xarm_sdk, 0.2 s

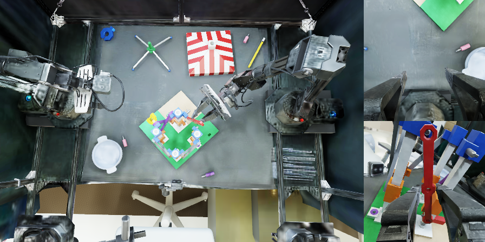R -69 -68 157, -69 72 0, 66 63 40, 20. L -10 257 213, 0 -35 -94, -100 0 0, 56. Camera -218 -22 935, 18 1 -98, 3 -100 0
right.set_servo_cartesian([-69.2, -67.9, 156.8, 89.5, -66.4, -135.8])
right.set_gripper_position(276)
left.set_servo_cartesian([-9.9, 256.6, 212.5, -179.7, -20.7, -90.0])
left.set_gripper_position(787)

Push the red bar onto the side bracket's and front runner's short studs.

right.set_servo_cartesian([-71.4, -65.8, 157.5, 89.2, -66.5, -135.4])
right.set_gripper_position(0)
left.set_servo_cartesian([-10.2, 256.8, 212.4, -179.8, -20.7, -90.0])
left.set_gripper_position(793)
